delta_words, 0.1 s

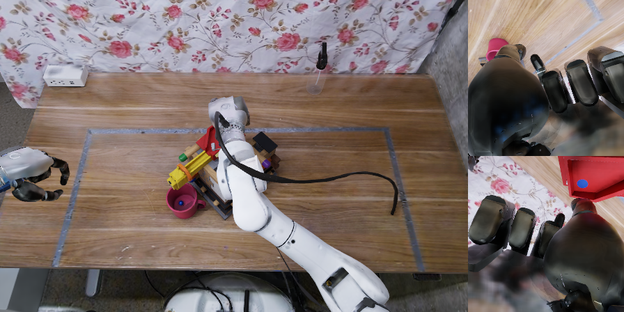R -36 772 539, -12 91 39, -6 39 -92, 20, tips 3 -156 237, 4 -184 238, 9 -150 145, 31 -152 139, 49 -153 126. L -403 768 346, 25 97 -2, 9 0 100, 12, tips -30 160 222, -29 180 219, -17 159 128, 3 163 122, 21 171 111. Camera 1041, 0 87 49, 100 0 0

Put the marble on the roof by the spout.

R up 23 near 3 tipaway 0 open 2t500499500i500501500m500500500 L right 0 open 2t500500500i500500500
